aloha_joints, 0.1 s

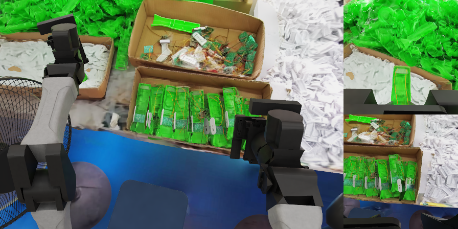R joints 0 72 71 -41 1 0, 335 -203 230, 74 -2 -67, -1 -100 1, 74. L joints 6 130 117 -16 -17 -10, 622 307 165, 80 38 -47, 43 -90 1, 25. Camera 49 -12 891, 47 1 -88, 5 -100 2
[0.099, 2.275, 2.036, -0.275, -0.303, -0.172, 0.34, -0.002, 1.260, 1.245, -0.722, 0.012, -0.003, 1.00]

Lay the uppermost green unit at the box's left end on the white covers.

[0.152, 2.348, 2.156, -0.367, -0.340, -0.198, 0.20, -0.002, 1.260, 1.245, -0.722, 0.012, -0.003, 1.00]
